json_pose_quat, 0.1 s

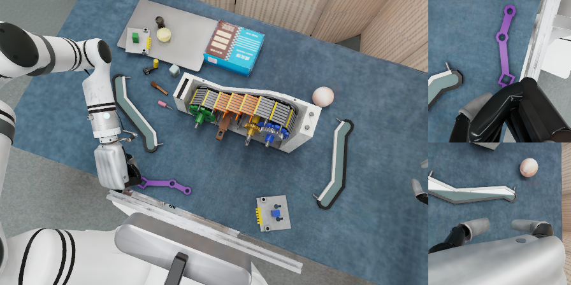R 349 -408 218, 43 40 -81, 88 -1 47, 28, tips 3 98 122, -8 124 146, -14 81 85, -30 80 74, -46 82 66. L 144 222 91, 3 -12 -99, -98 -20 0, 20, tips 7 98 119, 27 117 143, 22 86 74, 40 82 70, 57 84 62. Camera 138 -5 751, 24 8 -97, 33 -94 1
{"right": {"position": [0.349, -0.408, 0.218], "rotation": [0.028, 0.641, 0.702, 0.308], "gripper": 0.028, "thumb": [0.003, 0.098, 0.122], "index": [-0.008, 0.124, 0.146], "middle": [-0.014, 0.081, 0.085], "ring": [-0.030, 0.080, 0.074], "little": [-0.046, 0.082, 0.066]}, "left": {"position": [0.144, 0.222, 0.091], "rotation": [0.040, 0.773, -0.632, 0.050], "gripper": 0.020, "thumb": [0.007, 0.098, 0.119], "index": [0.027, 0.117, 0.143], "middle": [0.022, 0.086, 0.074], "ring": [0.040, 0.082, 0.070], "little": [0.057, 0.084, 0.062]}}

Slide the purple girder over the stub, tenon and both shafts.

{"right": {"gripper": 0.034, "little": [-0.046, 0.082, 0.067]}, "left": {"position": [0.138, 0.229, 0.079], "rotation": [0.032, 0.761, -0.646, 0.044], "thumb": [0.007, 0.098, 0.118]}}
